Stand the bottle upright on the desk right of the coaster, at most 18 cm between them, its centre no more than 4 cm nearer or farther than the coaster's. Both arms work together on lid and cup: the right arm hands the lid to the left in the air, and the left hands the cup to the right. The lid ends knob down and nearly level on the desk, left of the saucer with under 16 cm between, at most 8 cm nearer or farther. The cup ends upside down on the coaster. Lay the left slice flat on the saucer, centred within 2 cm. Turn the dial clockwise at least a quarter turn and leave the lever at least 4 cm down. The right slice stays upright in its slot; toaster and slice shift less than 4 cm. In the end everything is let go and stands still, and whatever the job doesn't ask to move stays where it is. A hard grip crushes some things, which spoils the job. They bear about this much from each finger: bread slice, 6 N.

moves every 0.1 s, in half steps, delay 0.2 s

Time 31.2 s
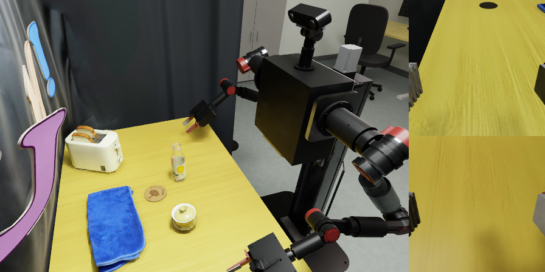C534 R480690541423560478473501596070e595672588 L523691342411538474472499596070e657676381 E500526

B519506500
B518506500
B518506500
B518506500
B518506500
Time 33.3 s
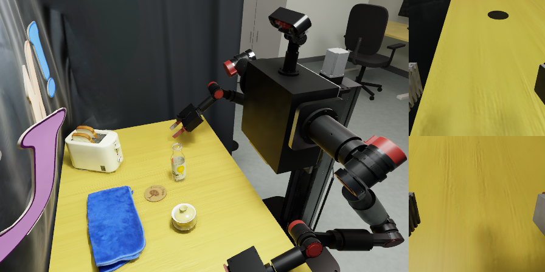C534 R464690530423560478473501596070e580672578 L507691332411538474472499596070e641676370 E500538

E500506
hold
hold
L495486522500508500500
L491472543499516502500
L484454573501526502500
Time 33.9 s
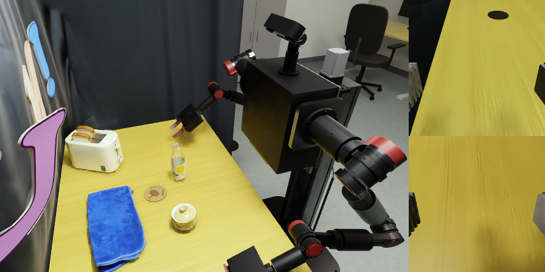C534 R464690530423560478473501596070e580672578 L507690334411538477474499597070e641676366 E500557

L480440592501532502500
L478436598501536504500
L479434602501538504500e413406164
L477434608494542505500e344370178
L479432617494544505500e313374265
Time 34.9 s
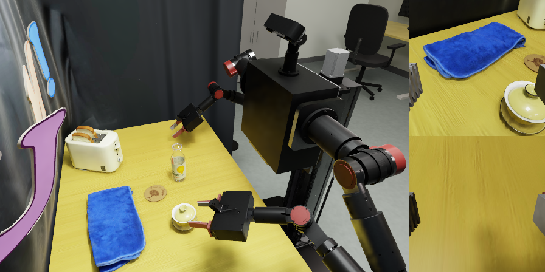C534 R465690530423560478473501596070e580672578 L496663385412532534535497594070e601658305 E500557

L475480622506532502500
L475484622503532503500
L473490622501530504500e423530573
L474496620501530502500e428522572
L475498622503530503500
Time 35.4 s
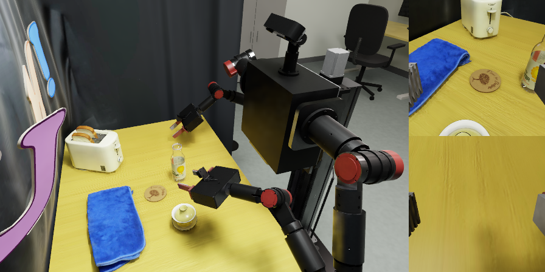C534 R465690530423560478473501596070e580672578 L489659418426530560562498578070e579669320 E500557

L475500622503528503500
L476500620501530502500e430496571
L477498616501528502500
L478496613504526501500
L482496587503522503500
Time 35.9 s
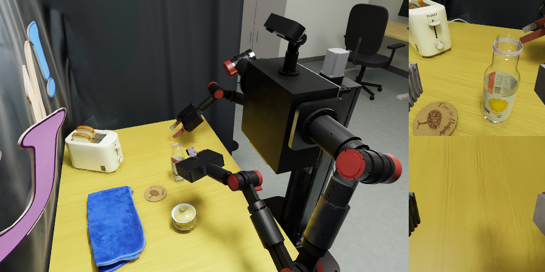C534 R465690530423560478473501596070e580672578 L482660450445528578582499558070e560671338 E500557

L489498564502516501500e471492548
L495500532500506500500e489500530
L500498508
hold
hold
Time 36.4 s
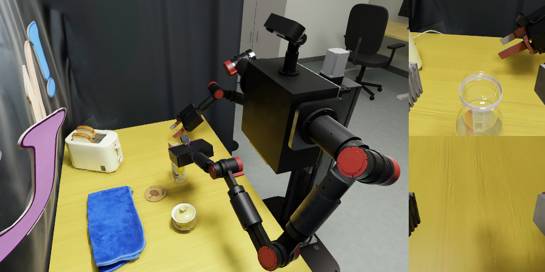C534 R465690531423560478473501596070e580672578 L479660468456526586589500545070e549667349 E500557

hold
L495514509500500500495
L492532519500500500495
L493540523500500500494
L492542527500500500495e527530548
L491538524e532532554
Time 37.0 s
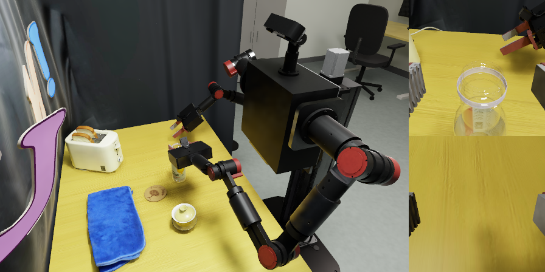C534 R465690530423560478473501596070e580672578 L477666471456527586589499546064e550669352 E500557

L495532524
L497520511501500498495
L499502502500500500495e505504510
L500498500500500500493e506504508
L500500500500500500493
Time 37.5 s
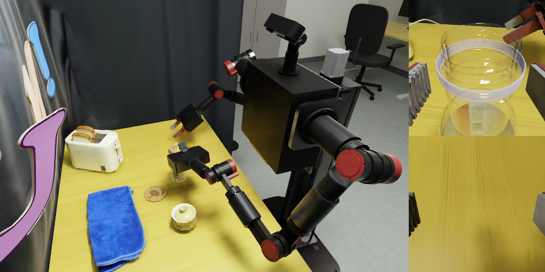C534 R465690530423560478473501596070e580672578 L475673475456527586589500546059e554673359 E500557

L500500500500500500493
L500500500500500500493
L500500500500500500493
L500498500500500500493
L500500500500500500493
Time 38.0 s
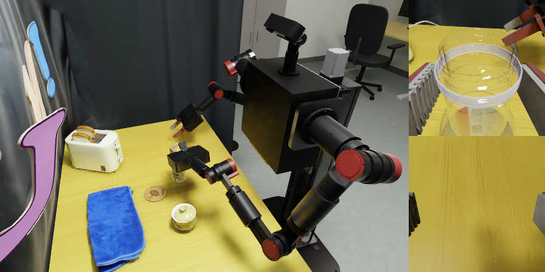C534 R465690530423560478473501596070e580672578 L476672475456527586589500546045e554673360 E500557

L500500500500500500493
L500500500500500500493
L500500500500500500495
L500500500500500500495
L500498500500500500506
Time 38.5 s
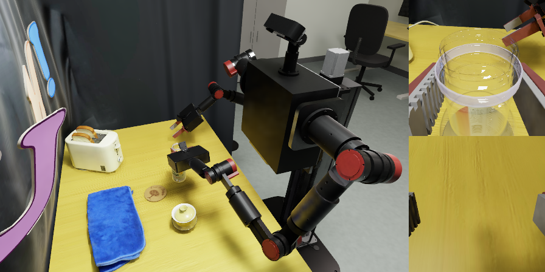C534 R465690530423560478473501596070e580672578 L476673475456526586589500546040e554673360 E500557

hold
hold
hold
R478496483508504500486 L502472499
R459492464516510501486 L506444495
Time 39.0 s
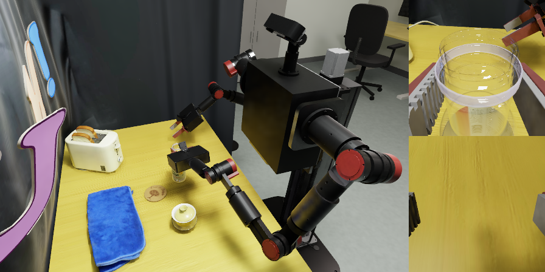C534 R465690530423560478473501596070e576675572 L476673475456526586589500546040e555674359 E500557

R430484441526516504493 L529456459
R412482425534520504500 L554476426e565536472
R407480413536522505500 L561494414e584542471
R408486411537522503500 L565504415
R408494410541522504500 L565504415
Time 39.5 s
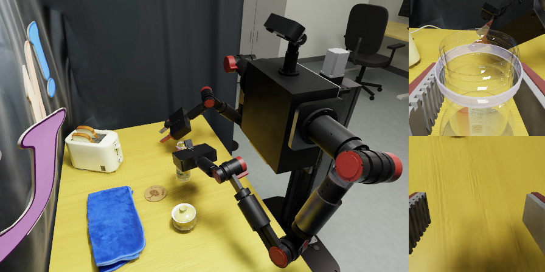C534 R449689518422562504487477596057e555685545 L484663465456526586589500545040e561676355 E500557

R410502410543524505500 L563504415e580514443
R417512410545524503500 L553504428e572512461
R419516417545524503500 L543502446
R439510431534516504500 L521504471
R456504451524510503500 L504502493
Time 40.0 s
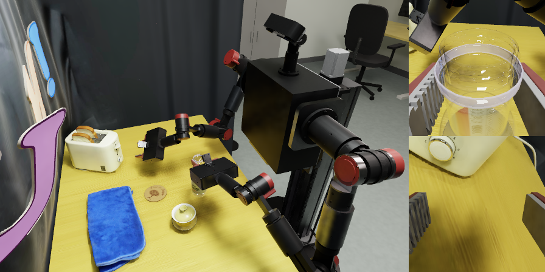C534 R423693492427549548510438578057e526675509 L501664442456527586589500546040e580681342 E500557

R477504474513506500500
R494494494 Le505504512
R500498500 Le505506512
hold
hold
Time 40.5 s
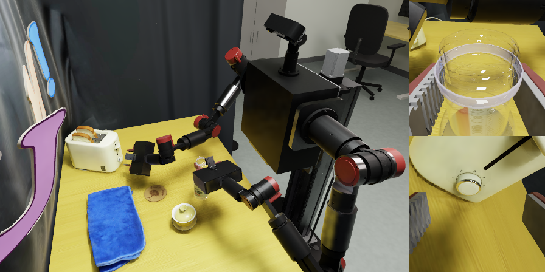C534 R417693485429542557514430570057e514663498 L501664441456527586589500546040e583681340 E500557

hold
R489510509500500500487
R477524520500500500487
R471530527500500500494
R468532528
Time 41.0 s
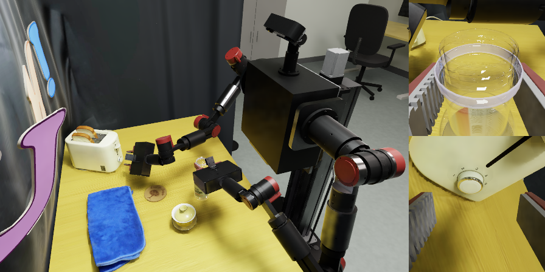C534 R416696487429542557514430570046e513664499 L501664441456527586589500546040e583681340 E500557

R471530527
R476528524
R486514512
R497502503
hold
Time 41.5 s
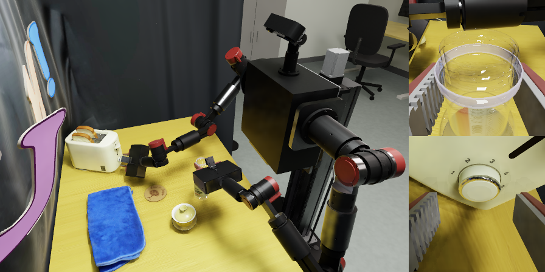C534 R409703494429542557514430570045e509664502 L501664441456527586589500546040e583681341 E500557

hold
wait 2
R488502507
R478506512
R485504508500500500495
R497500503500500500495
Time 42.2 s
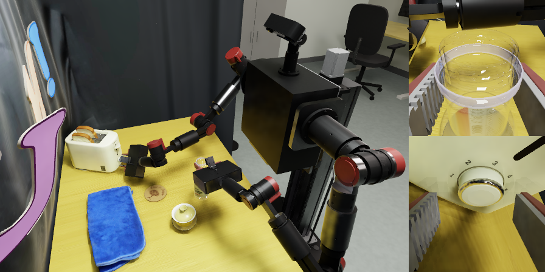C534 R407704495429542557514430570045e508664503 L501664441456527586589500546040e583681341 E500557

R500500500499500502490
R500500500500500500490
R500500500500500500490
R500500500500500500490
R500500500500500500490
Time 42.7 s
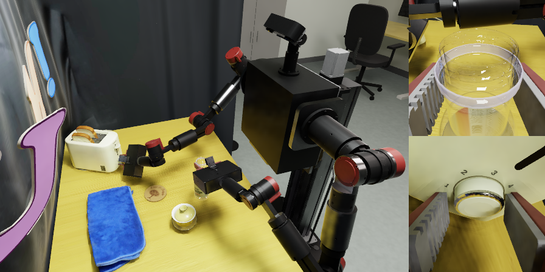C534 R406704495429542557515430570032e507663503 L501664441456527586589500546040e583681341 E500557

R500500500500500500490
R500500500500500500495
R498500499500500500495
R500500500500500500495
R501498498500500500505
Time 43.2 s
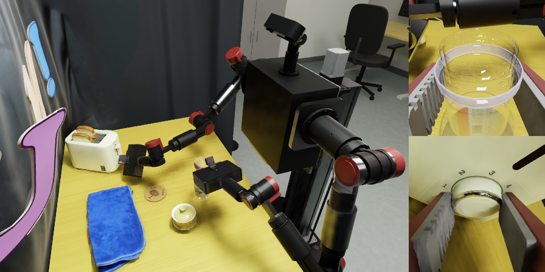C534 R406704495429542557515430570028e508664504 L501664441456527586589500546040e583681341 E500557

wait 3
R500502500490496505500
R500502500481492513500
R499502502474494511500
R502504501466498508500
R502504499466500508500
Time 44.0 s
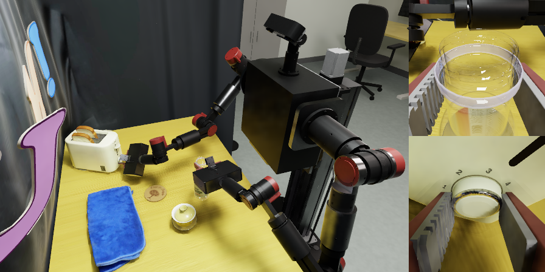C534 R406704495425544548517442580028e512669508 L501664441456527586589500546040e583681341 E500557

R500502500467500507500
R498500499465500506500
R500502500464500508500
R500500500466500508500
R502502499467500507500
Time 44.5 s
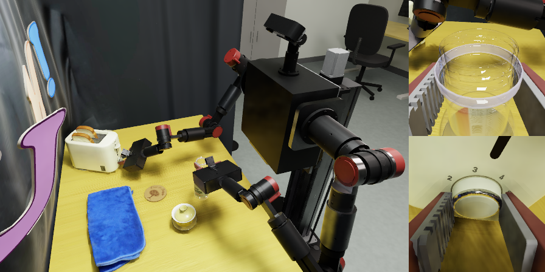C534 R406704494421552532520473594028e519676515 L501664441456527586589500546040e583681341 E500557

R501500498465500506500
R500500500465500506500
R500500500466500509500
R500500500466502509500
R500500500465502506500
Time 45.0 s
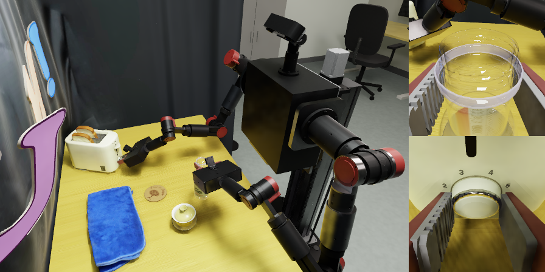C534 R406704494417554514520507598028e525680522 L501664441456527586589500546040e583681341 E500557

R500500500465500506500
R501502498464500508500
R501502498464500508500
R500500500467500507500
R500500500467500507500
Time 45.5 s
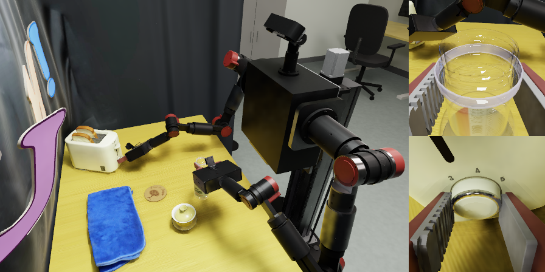C534 R405704493414550498519537591028e531683528 L501664441456527586589500546040e583681341 E500557

R500500500465498504500
R502500501466496502500
R502500501468492496500
R500498500469488491500
R501498502472482489500
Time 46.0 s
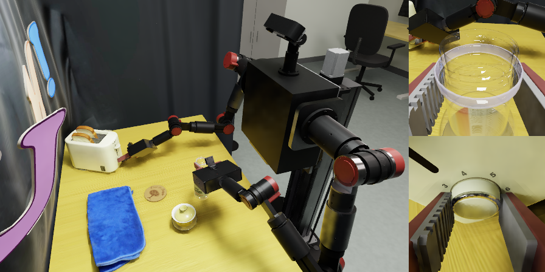C534 R405704493412543480515566574028e534685539 L501664441456527586589500546040e583681341 E500557

R501500504474480488500
R500498506474480488500
R501498504474478488500
R501500504478480489500
R499498504482482490500
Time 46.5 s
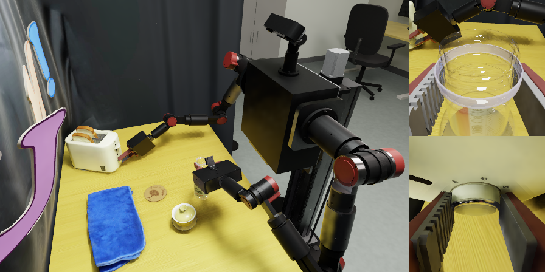C534 R406703493424542451511583554028e527683560 L501664441456527586589500546040e583681341 E500557

R499498502491490495500
hold
hold
hold
R500500500500500500517
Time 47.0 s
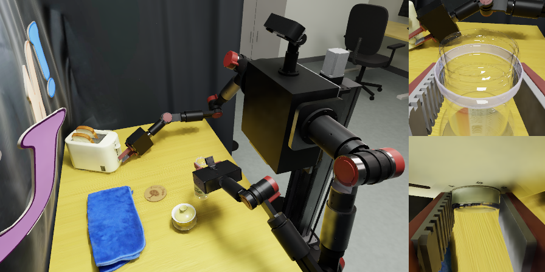C534 R406703493430541441510587549027e522680568 L501664441456527586589500546040e583681341 E500557

R500500500500500500517
R500500500500500500510
hold
hold
hold
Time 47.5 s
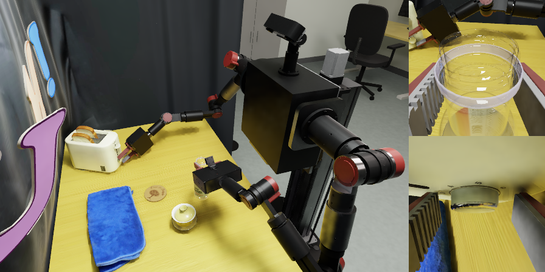C534 R406703493430541441510587549044e523680569 L501664441456527586589500546040e582681342 E500557

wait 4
R521490513 L480498517
R545480524 L459498532
R554462535515490507512 L433498548502498501500
R558444543527478513512 L415496564502496501500e438498586
R538438539536470518500 L407494572500496500500e435492597
R518440531540466521500 L404492575500496500500
R513438527540466521500 L403494577502496501500
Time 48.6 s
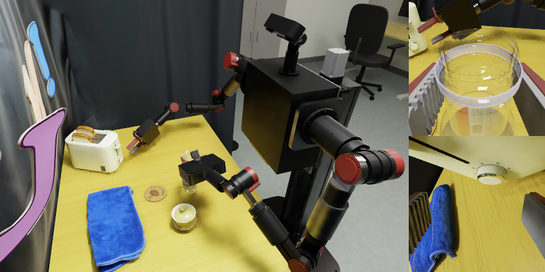C534 R419693501436546439495577564056e525675581 L483665455455527585588498547040e568679356 E500557

R511436526542466521500 L402492575501496502500
R511438526542466521500 L402496575500496500500
R513438527542466521500 L404492575500496500500e438446579
R513436527542466521500 L409500571500496500500e442440572
R511436526540466521500 L413502565502496501500
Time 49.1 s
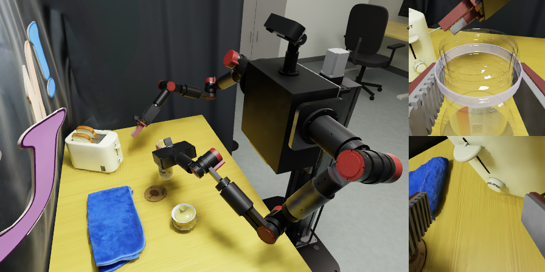C534 R422676508446558440457543580056e513663592 L456665475451528583586499551040e551670375 E500557

R509440524538466520500 L446522540
R509442524538468520500 L480538517
R507454519529476515500 L494536505
R506466514520482510500 L498526499
R502480507511492505500 L500512500500498500522
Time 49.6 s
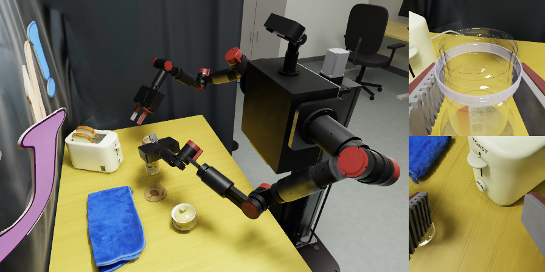C534 R425661514451569447430505571056e501652595 L444672485450527582585499552040e542660385 E500557

R499494502 L500502500500498500522
L500500500500500500514e493496489
Le493494489
hold
hold
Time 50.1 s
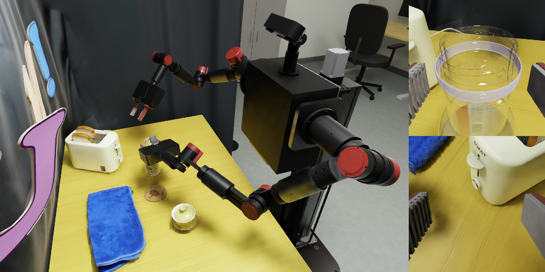C534 R426658515452571448427500568056e498650595 L444673485450526582585500552061e542660385 E500557

hold
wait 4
L513490479
L526480456
R516498476 L544472430498500499495
R531496453502500499500 L557466409499498498495
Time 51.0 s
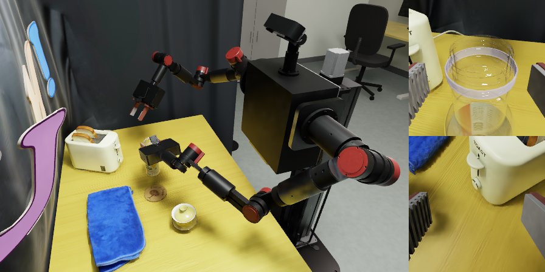C534 R426658515452571448427500568056e496650593 L446670481449525582585499553061e545664380 E500557

R547492427505498497500 L561472395502492494493
R558490405506498495500 L562480391504486493493
R565488394506498495500 L564488392505486491495
R566488393505498497500 L564488392505486491500
R567490391505498497500e456510363 L562488391505484491500
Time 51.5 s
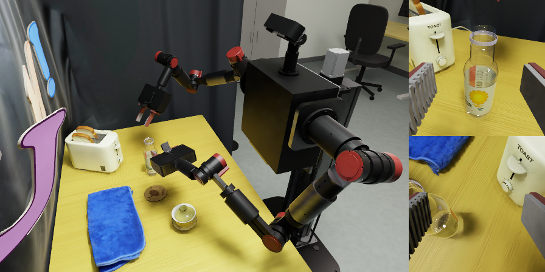C534 R437657498454574451428500569056e489651581 L461662456445526579581494558051e558675367 E500557

R568492391506498495500e469510348 L562488391505484489500
R571500390504498495500 L564486392505484489500
R572506388504498495500 L564486394503484490500
R569520391506498495500e518512365 L564486392503486490500
R567528395506498495500e539524370 L564486394505486489500
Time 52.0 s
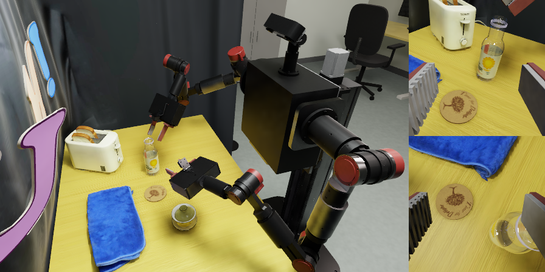C534 R456657469458579455427500569056e480652547 L479657426436527572570484569050e578682353 E500557

R569540398506500494500 L562486400505486491500
R566548399506498495500 L558488405505486491500
R565552403506498495500e569518425 L545492426504488493500
R564550405506500495500e575520418 L539494439498490493500e532234217
R562552406506500495500 L536496463e515310333
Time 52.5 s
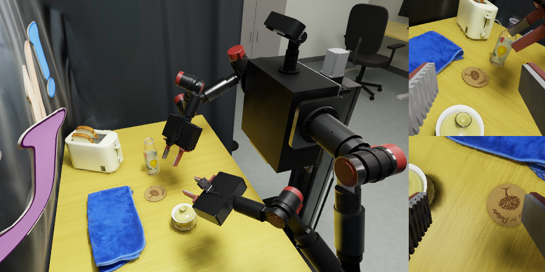C534 R473667442461583460427499569056e488655519 L493653399429529564558473577050e596675328 E500557

R562550408506498495500 L527502487494504500500e507402429
R546540431504498495500 L507504496
R537528448e552508460
R516512474e537508476
R506504494
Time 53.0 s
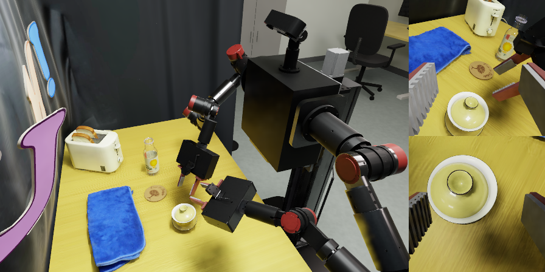C534 R487680419465586463427500568056e502657502 L498652393427531561555474579050e600644296 E500557

hold
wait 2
R493516489502500501495
R485532481502500501495
R482540478500500500495
R480544477
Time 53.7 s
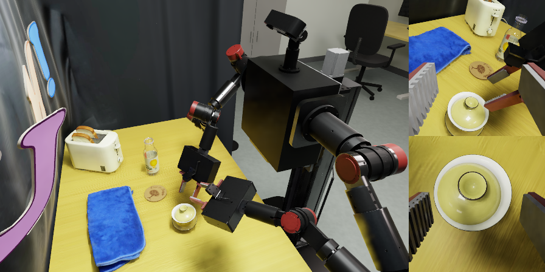C534 R487684415465587464427500568052e507659500 L498652393427531561555474579050e600644296 E500557

R484538483e519512500
R487532488e521512498
R496518493500500500495
R501504498500500500495
R500500500500500500490
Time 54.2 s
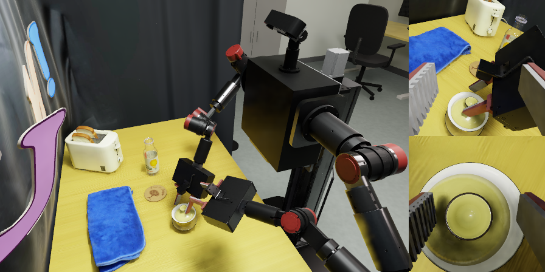C534 R483693411465587464427499568049e510661500 L498652393427531561555474579050e600644296 E500557

R500500500500500500490
R500500500500500500490
R500500500500500500490
R500498500500500500490
R500498500500500500490
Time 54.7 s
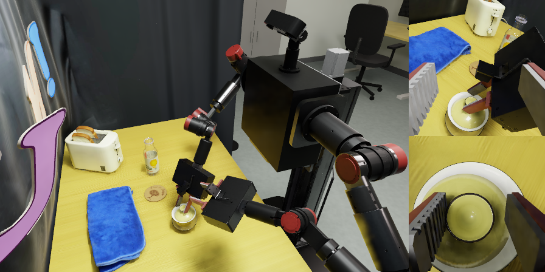C534 R483694411465587464427500568031e510661500 L498652393427531561555474579050e600644296 E500557

R500500500500500500490
R500500500500500500490
R500498500500500500495
R500500500500500500495
R500500500500500500495
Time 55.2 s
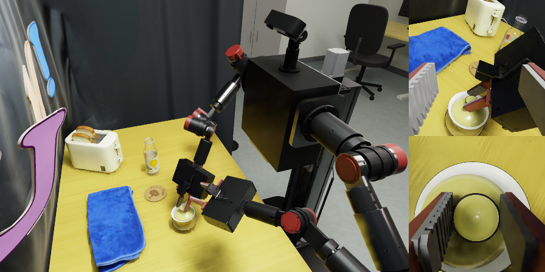C534 R483694411465587464427500568027e510661500 L498652393427531561555474579050e600644296 E500557

R500498500500500500505
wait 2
R500474500
R500448500499502498500
R495448503484512483500
R491454510470520468500
R488468513467524465500 L498502506
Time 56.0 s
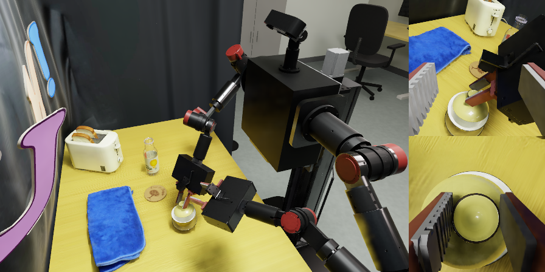C534 R483686410467586462428504570027e509660499 L498652393427531561555474579050e600645296 E500557

R486478512467526465500e526532525 L496504511502498499500
R488482511466526462500e535534523 L493504515503496497500
R488484511466526460500 L493504517
R488484511466524462500 L492504520501494498500
R488484513465524464500 L490506524503492497500
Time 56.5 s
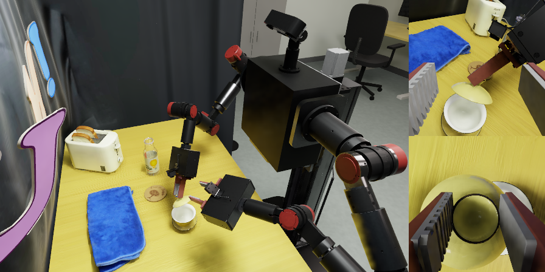C534 R480678414486578438458552575027e515667506 L497653396427531561554472579050e597651301 E500557

R488484513466526462500 L487508528504492495500
R488484511466526462500 L486506531504492495500
R486484510467524465500 L488506532503494497500
R486484512466524462500 L489508530503494497500e487562576
R488482513466526462500 L488506526503492497500e492560579
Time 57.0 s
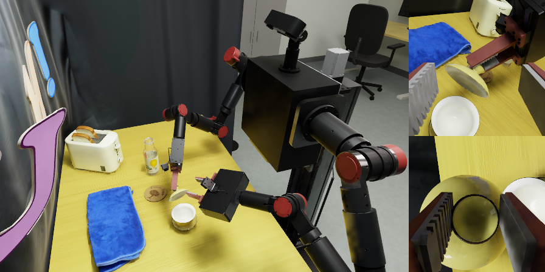C534 R477674416493559420494580560027e525673511 L494656402424533556547468582050e592662311 E500557

R488484513466526462500 L490504524506492495500
R491486510467524465500 L492504520503494497500
R489486509470522468500 L493504517e498530556
R491488508477516474500 L495504515502498499500e505530558
R494490506481514480500 L496504513504496495500
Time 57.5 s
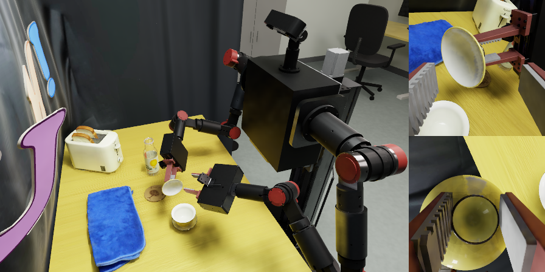C534 R473669420487532406538589525027e540676512 L491657409421534552541466584050e589674327 E500557

R497494503491508489500 L498502506
Le503506511
Le505504510
hold
hold
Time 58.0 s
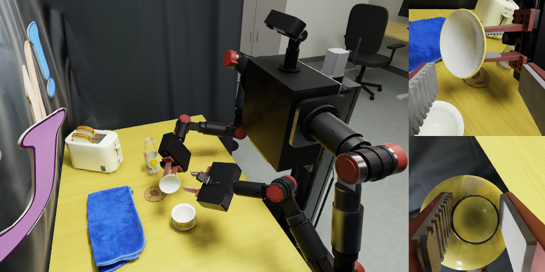C534 R472668421484526405548587516027e546676511 L491658411421535551539463585050e587677335 E500557

hold
L486502512488504498495
L472504523476506495495
L465504527476506495491e416494549
L460508529480506496491e434500564
L465512527492504498491
